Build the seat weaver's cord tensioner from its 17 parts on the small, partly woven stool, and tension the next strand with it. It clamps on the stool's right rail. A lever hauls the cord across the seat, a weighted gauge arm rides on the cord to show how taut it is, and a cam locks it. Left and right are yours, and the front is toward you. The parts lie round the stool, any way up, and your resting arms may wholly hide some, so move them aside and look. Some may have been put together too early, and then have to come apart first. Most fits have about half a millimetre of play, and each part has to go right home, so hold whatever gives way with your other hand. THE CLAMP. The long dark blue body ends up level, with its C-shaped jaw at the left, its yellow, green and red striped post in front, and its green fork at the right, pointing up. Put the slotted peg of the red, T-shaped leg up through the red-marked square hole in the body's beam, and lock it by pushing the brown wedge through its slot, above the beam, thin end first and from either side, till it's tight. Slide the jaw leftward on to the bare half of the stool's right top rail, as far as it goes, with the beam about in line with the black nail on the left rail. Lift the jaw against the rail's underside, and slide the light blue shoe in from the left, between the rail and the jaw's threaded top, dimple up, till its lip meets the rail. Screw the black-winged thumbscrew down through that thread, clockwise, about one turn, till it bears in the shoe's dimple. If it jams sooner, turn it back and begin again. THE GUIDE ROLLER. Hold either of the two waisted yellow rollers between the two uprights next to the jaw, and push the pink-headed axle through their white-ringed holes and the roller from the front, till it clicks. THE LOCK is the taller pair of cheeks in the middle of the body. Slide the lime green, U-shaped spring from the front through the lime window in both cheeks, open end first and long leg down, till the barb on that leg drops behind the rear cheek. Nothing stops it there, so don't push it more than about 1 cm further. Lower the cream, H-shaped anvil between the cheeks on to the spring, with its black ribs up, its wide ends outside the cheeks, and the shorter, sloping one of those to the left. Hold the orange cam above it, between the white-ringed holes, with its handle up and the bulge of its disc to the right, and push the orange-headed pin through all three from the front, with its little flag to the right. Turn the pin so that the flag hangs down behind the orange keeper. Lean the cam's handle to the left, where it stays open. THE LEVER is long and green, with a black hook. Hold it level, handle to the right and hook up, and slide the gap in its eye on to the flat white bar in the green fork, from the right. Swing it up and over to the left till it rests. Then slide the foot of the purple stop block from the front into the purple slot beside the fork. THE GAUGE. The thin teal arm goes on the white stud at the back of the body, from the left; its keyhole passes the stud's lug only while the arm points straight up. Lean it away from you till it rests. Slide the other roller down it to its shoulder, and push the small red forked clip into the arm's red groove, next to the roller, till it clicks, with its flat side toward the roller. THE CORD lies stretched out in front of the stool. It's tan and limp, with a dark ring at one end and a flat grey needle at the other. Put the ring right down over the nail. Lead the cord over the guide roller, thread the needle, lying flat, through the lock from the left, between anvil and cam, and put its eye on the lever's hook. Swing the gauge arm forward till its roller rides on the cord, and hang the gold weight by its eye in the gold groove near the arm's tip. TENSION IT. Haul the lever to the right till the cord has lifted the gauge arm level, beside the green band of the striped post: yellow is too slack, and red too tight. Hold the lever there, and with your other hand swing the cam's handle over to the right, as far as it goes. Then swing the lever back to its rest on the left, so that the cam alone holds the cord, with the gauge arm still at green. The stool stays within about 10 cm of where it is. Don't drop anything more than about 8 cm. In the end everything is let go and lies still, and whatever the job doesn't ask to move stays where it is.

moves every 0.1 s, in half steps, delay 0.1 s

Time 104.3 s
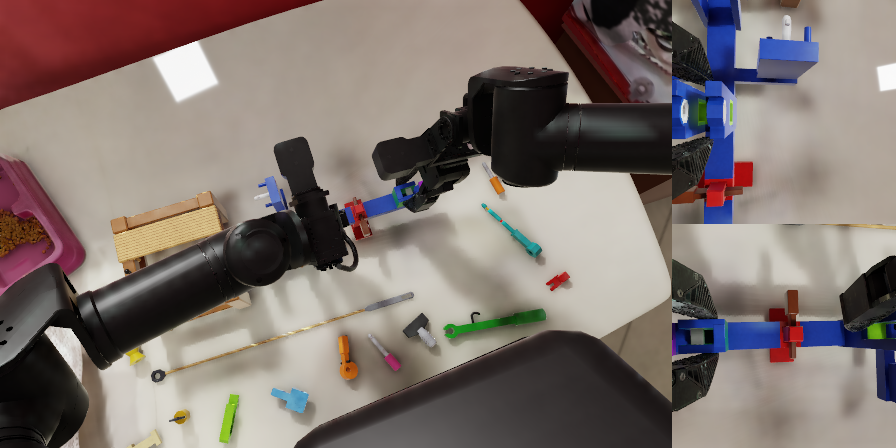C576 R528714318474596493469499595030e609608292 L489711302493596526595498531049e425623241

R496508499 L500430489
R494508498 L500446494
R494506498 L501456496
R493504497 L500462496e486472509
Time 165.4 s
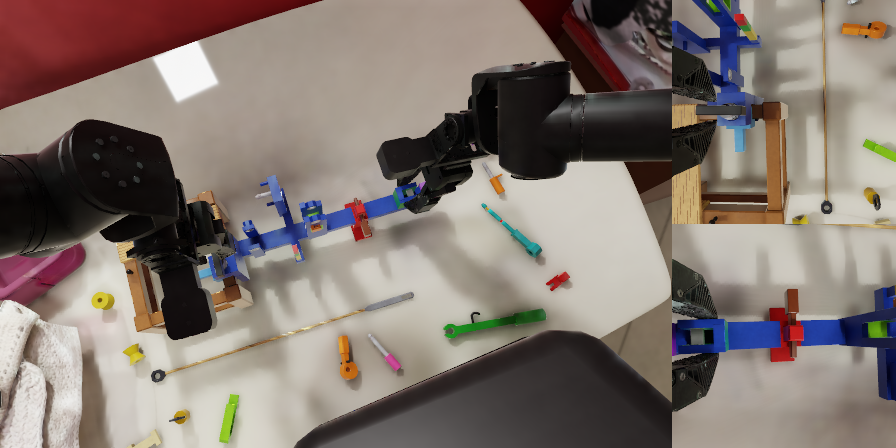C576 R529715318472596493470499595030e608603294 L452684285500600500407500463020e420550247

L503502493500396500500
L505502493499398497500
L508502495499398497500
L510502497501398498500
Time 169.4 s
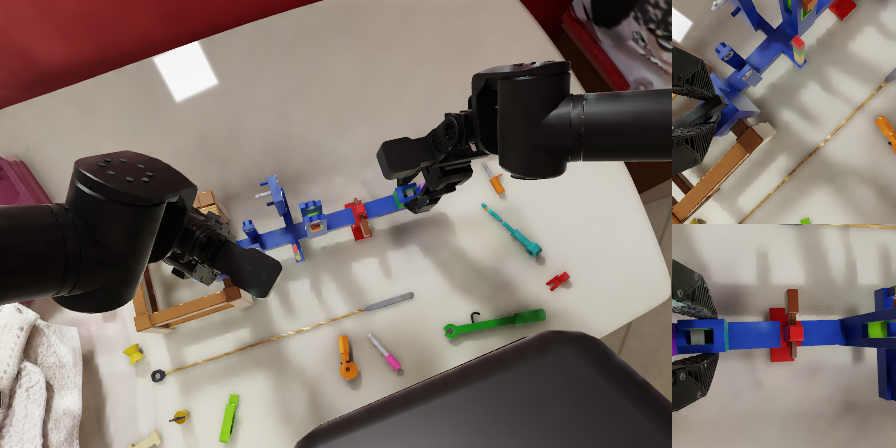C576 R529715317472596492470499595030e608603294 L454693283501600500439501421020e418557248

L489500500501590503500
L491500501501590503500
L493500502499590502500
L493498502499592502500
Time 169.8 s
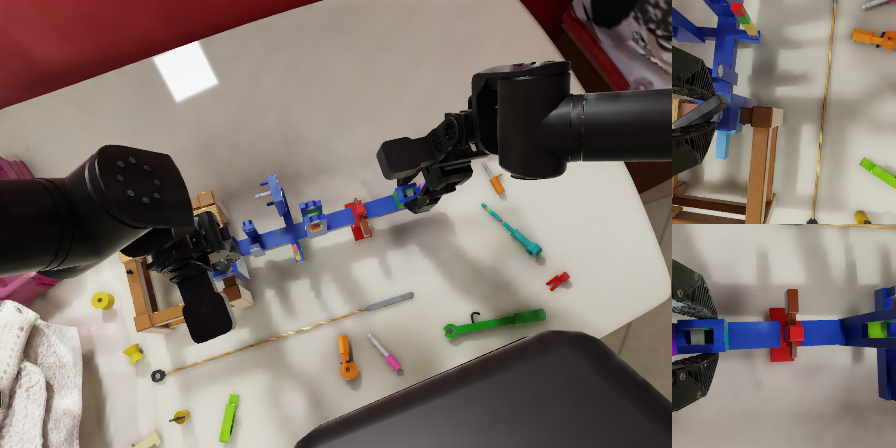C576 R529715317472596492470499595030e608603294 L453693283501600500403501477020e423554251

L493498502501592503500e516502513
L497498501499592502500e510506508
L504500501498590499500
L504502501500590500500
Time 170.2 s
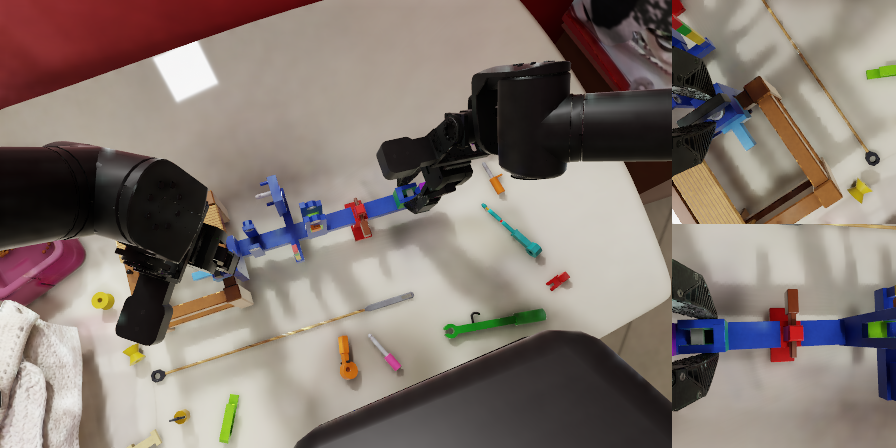C576 R529715317472596492470499595030e608603294 L452693283500600500407500537020e427553254

L503502499500592500500
L501498496499592502500e498500499
L500498496499592502500e490500494
L503500497500590500500
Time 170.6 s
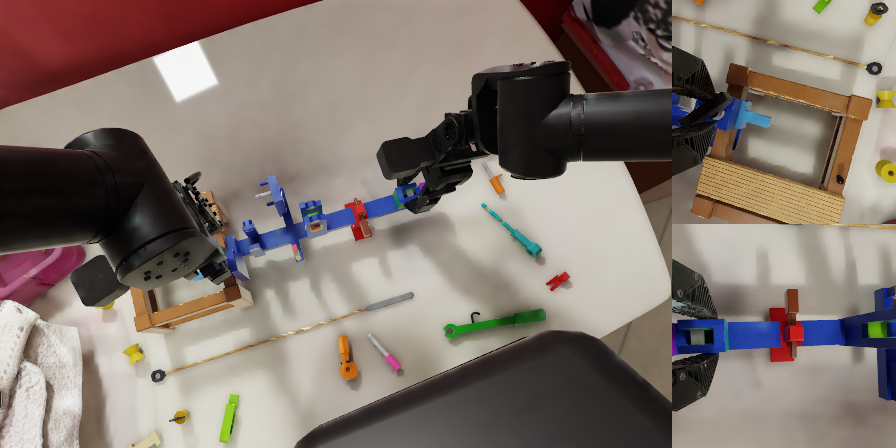C576 R529715317472596492470499595030e608603294 L452693284500600500461500592020e430552255

L501500496500590500500
L498500495497592501500
L496500494497592501500e490496492
L495500496499590502500e483500489
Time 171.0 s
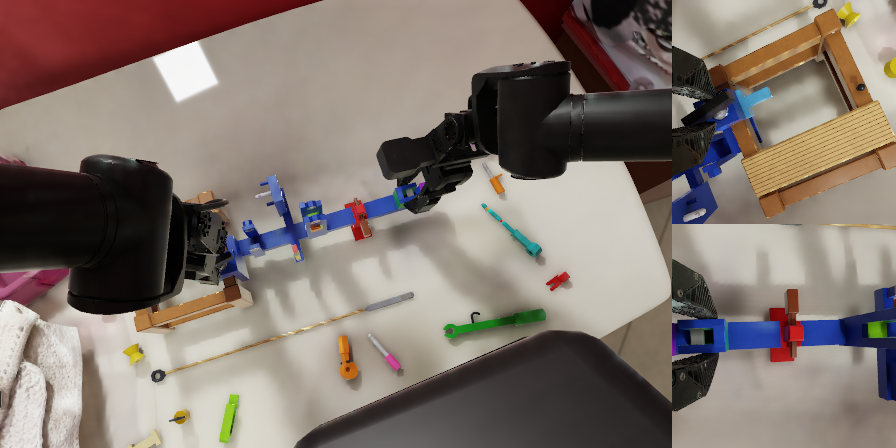C576 R529715317472596492470499595030e608603294 L453693284500600500529500596020e431550255

L499502497501588498500
L497502497500590500500
L491500501499590502500
L495500502499550502500e500502500
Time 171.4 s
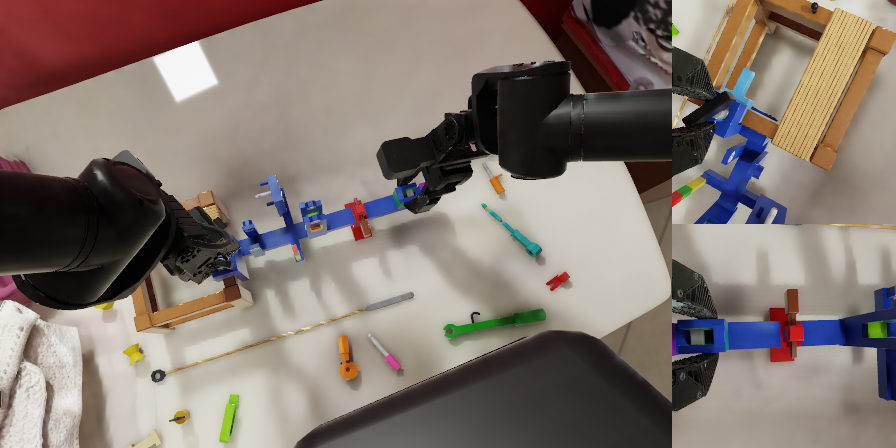C576 R529715317472596492470499595030e608603294 L453693283501600500583500556020e430549254

L492500503501510503500e485506494
hold
L504500500
hold
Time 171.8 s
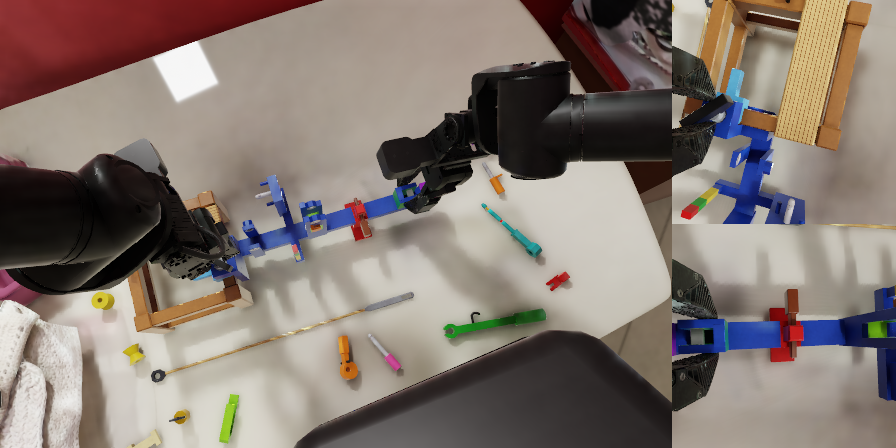C576 R529715317472596492470499595030e608603294 L452693283499600500586501552020e430549254

hold
hold
L500488500501484498511
L500474500501468498511
L501456503500464500509
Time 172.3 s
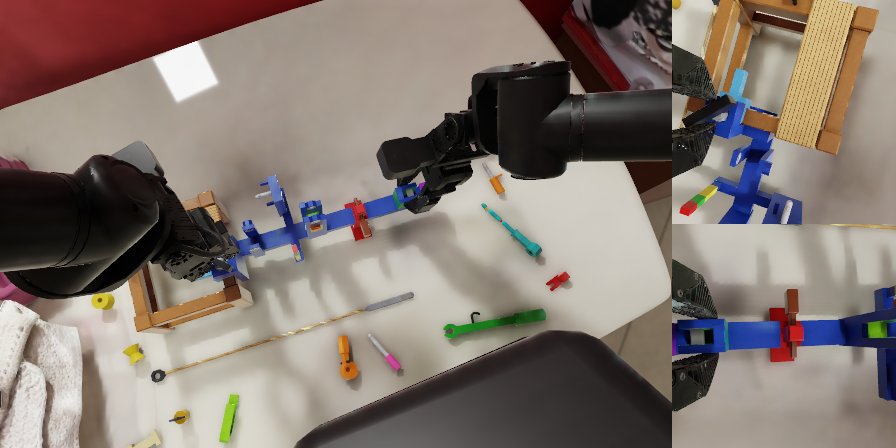C576 R529715317472596492470499595030e608603294 L452691283500600500579500562028e429548253

L502446505500464500500
L502464507502480501500e474486473
L500486506e478500485
L504498501
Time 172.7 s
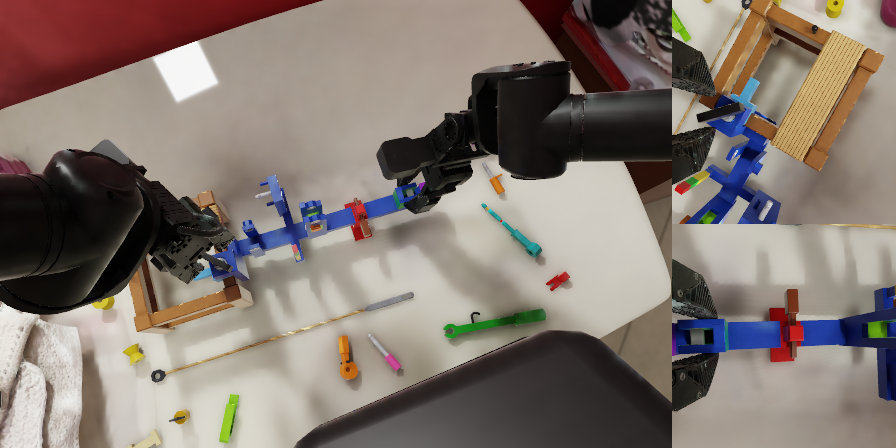C576 R529715317472596492470499595030e608603294 L452684283500600500568500573031e425545248

hold
hold
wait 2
L500500500500458500489
L500500500500416500489
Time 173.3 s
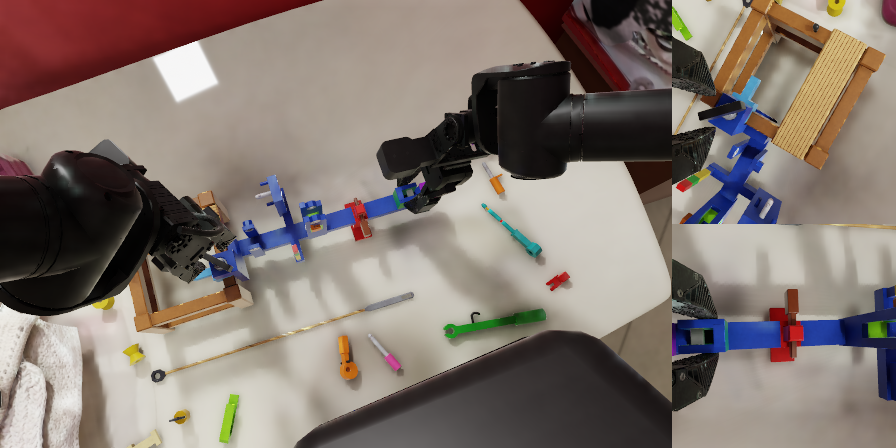C576 R529715317472596492470499595030e608603294 L452684284500600500563500578030e424545248

L503502497501404498491
L507500498501404498500
L506500500501406498500
L507500505501406498500
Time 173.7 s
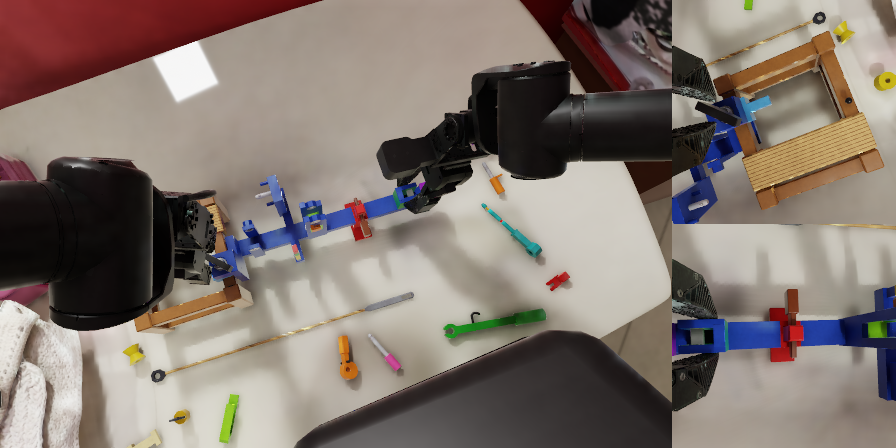C576 R529715317472596492470499595030e608603294 L452684283500600500498500600021e420550247

L505500504500404500500e491530507
L506500507500404500500e493526506
L502500507502404501500
L498500506502402501500
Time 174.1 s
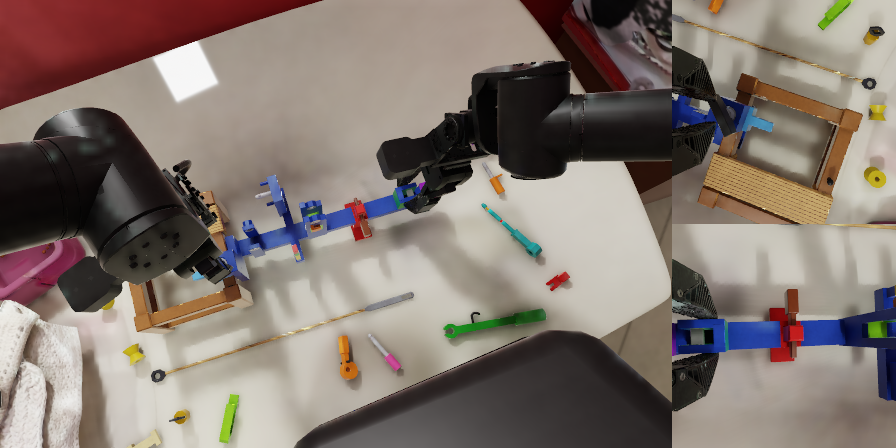C576 R529715317472596492470499595030e608603294 L453684283499600500426500567021e417556248

L496502505501402498500
L494502504500402500500
L492504499500402500500
L495504496500402500500
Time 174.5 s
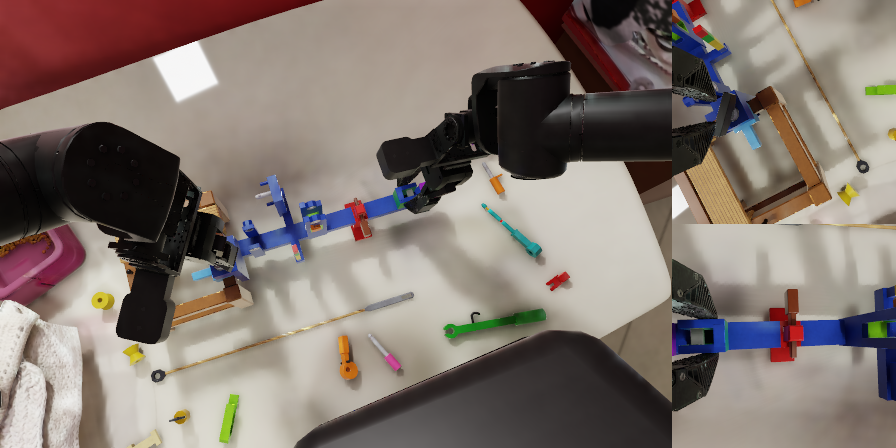C576 R529715317472596492470499595030e608603294 L453684284500600501400500510021e412559244

L497504492498404499500
L499502491499404497500
L502502494501404498500
L505502493501404498500e487518489
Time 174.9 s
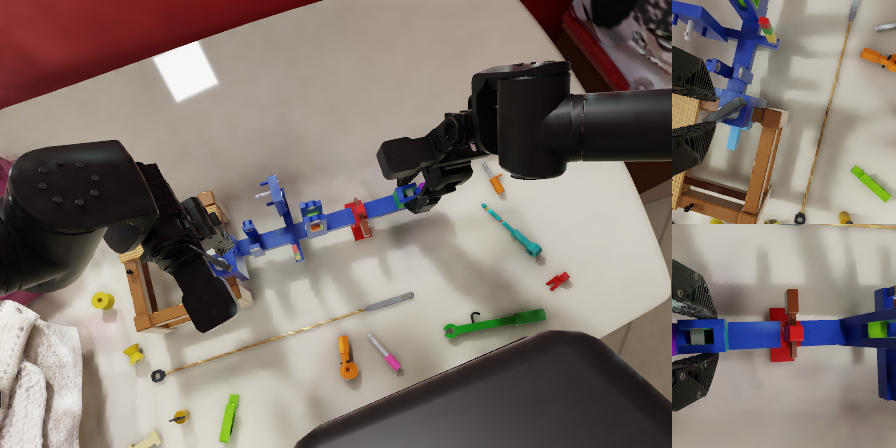C576 R529715317472596492470499595030e608603294 L452684284499600500420500440021e406563237

L507514494499446497500e500516504
L503524497500490500500
L502528501
L500518500
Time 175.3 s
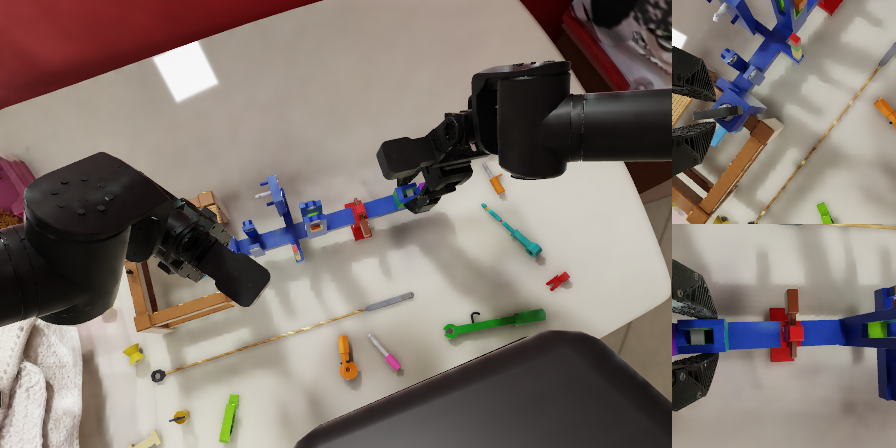C576 R529715317472596492470499595030e608603294 L453688284500600501443500418021e405567237

L498516499
L500516500
L501518498
L500516500
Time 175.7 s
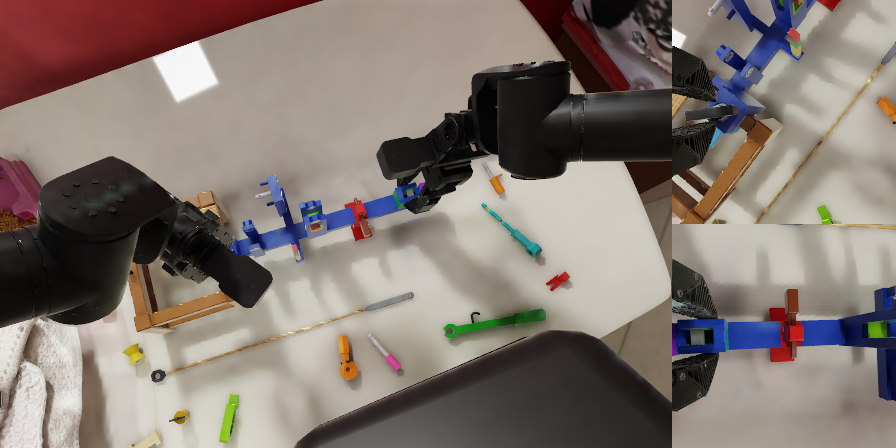C576 R529715317472596492470499595030e608603294 L453690284500600500443500418021e406568239

L498516499
L498516499
L498510499500534500500
L500504500500568500500
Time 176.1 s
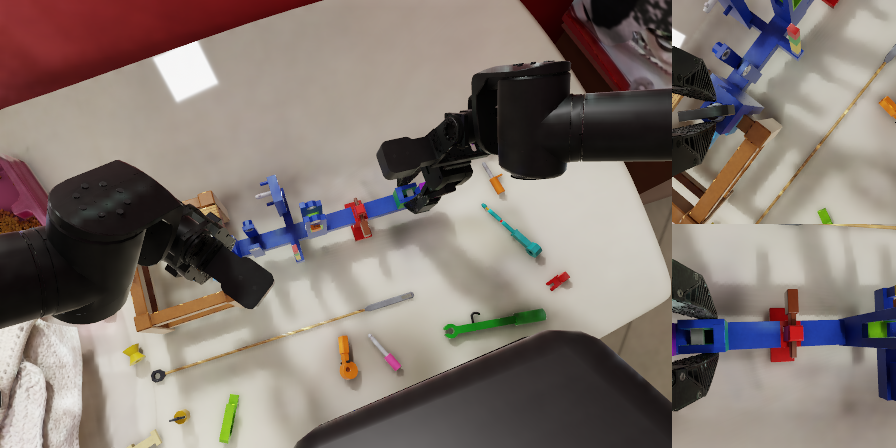C576 R529715317472596492470499595030e608603294 L453693284500600500438500421021e406569240

L493500502499578502500
L492498505499578502500
L492498503499578502500
L492498503501578503500
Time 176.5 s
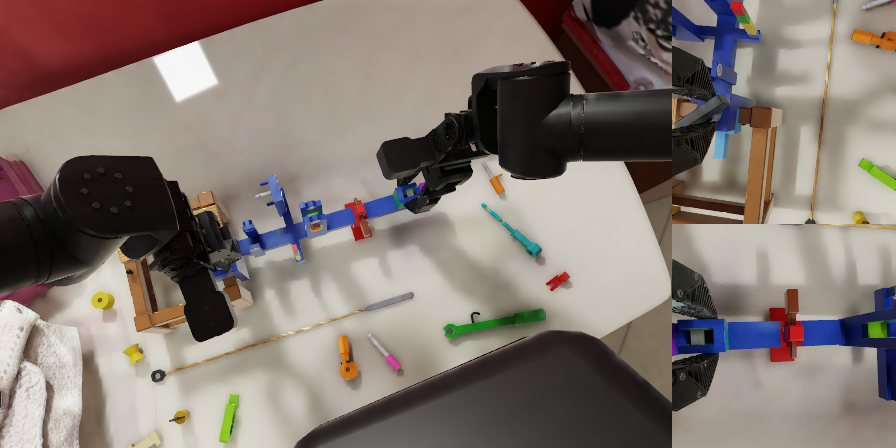C576 R529715317472596492470499595030e608603294 L453693283501600500406501467021e410566244

L494498504502578501500
L496498505500580500500
L496496505499578502500
L499496504501578503500
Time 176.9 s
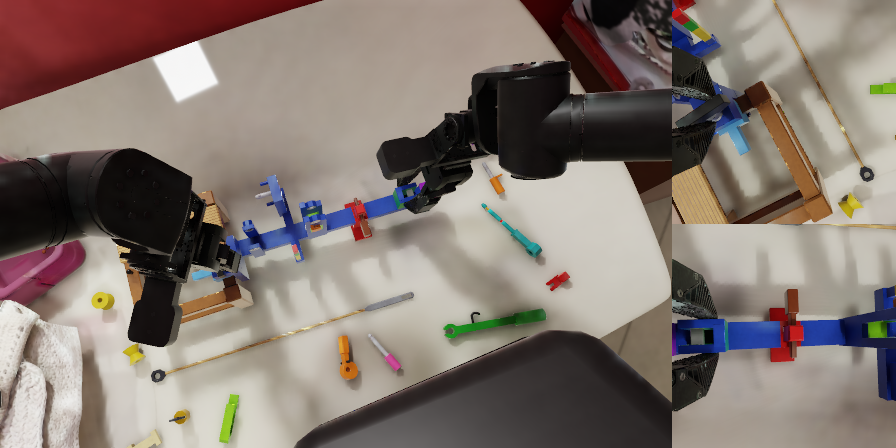C576 R529715317472596492470499595030e608603294 L453694283501600500403501525021e416562249

L500496504502580501500
L499496504502580501500
L499496502501546503500
L499496502499512502500
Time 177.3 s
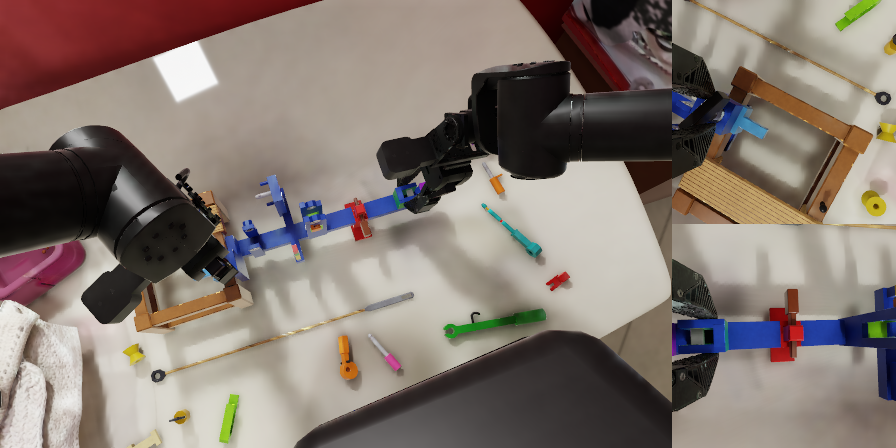C576 R529715318472596492470499595030e608603294 L453694283501600500430500572023e421560252

L499496502
L499496502
L499496502502500501506
L499496502
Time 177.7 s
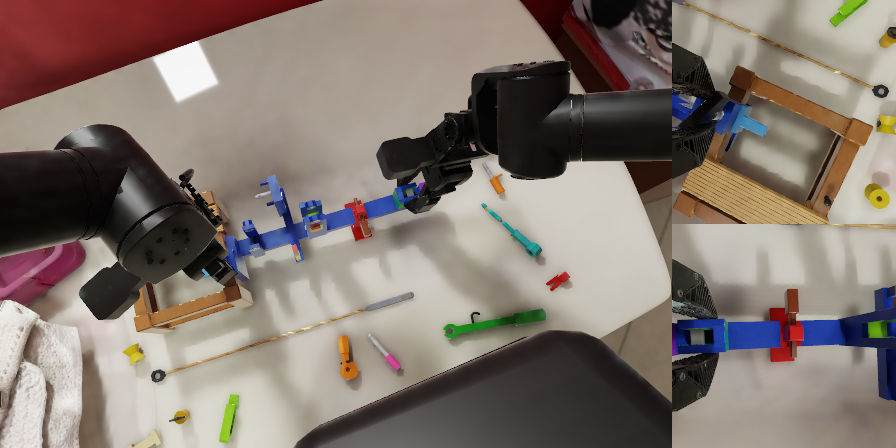C576 R529715318472596492470499595030e608603294 L453694283500600500432500573024e421559253

L499496502
L499496502
hold
hold
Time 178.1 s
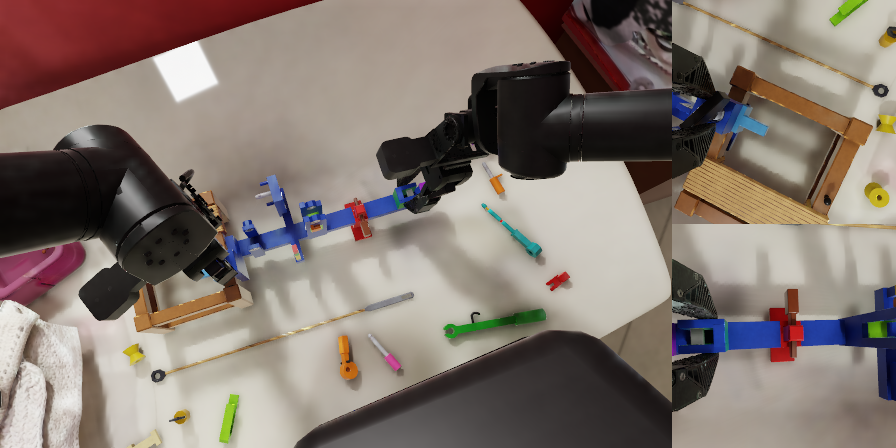C576 R529715318472596492470499595030e608603294 L453693283500600500432500574024e422559252

hold
L499500502500528500500
L499500502500556500500
L499500502499538502500
L500500500500510500500
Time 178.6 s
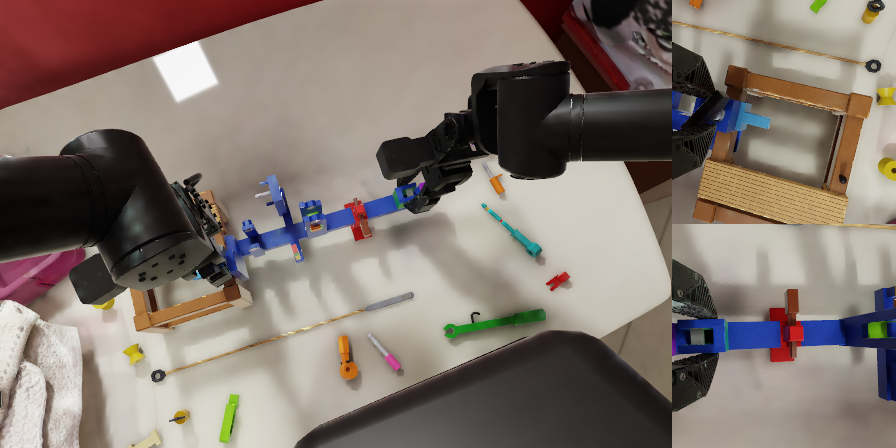C576 R529715317472596492470499595030e608603294 L452693283500600500450500586025e422558253

hold
hold
hold
hold
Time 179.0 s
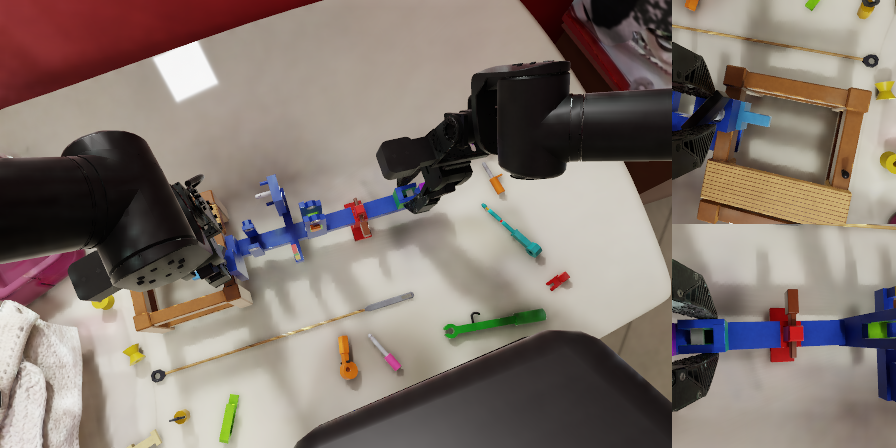C576 R529715317472596492470499595030e608603294 L452693283500600500451500587025e422557252

L502488501500486500514
L502474501500468500507
L500458504502462501500
L497452503502462501500
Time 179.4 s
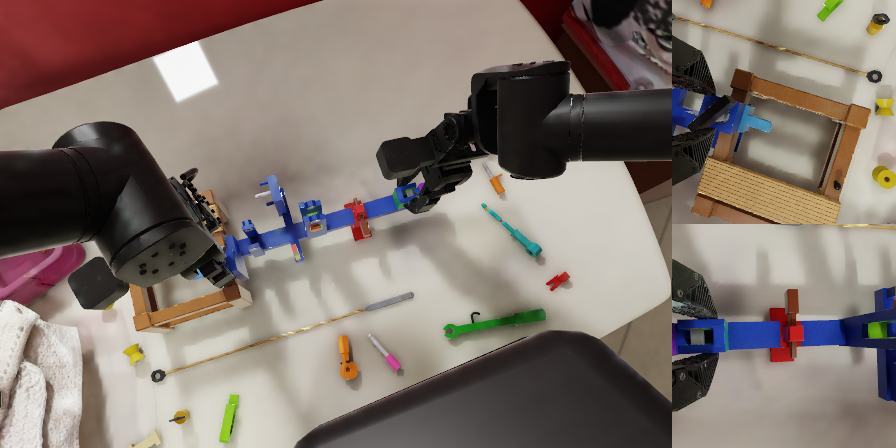C576 R529715317472596492470499595030e608603294 L453689283500600500439500579032e422555252

L499470502500480500500
L499492502
hold
L500502496
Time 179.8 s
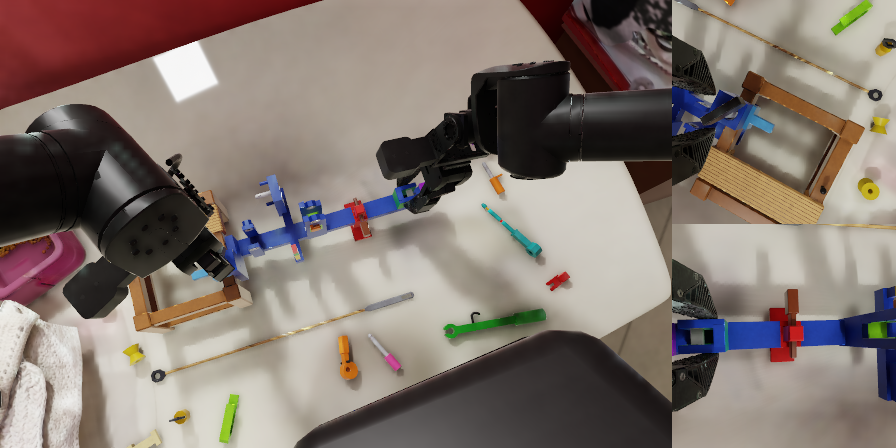C576 R529715317472596492470499595030e608603294 L452684284500600501430500571032e421552249

L500502496
L500502496
L500502496
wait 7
R501500498502500501515
R501500498502500501515
R503500499500500500513
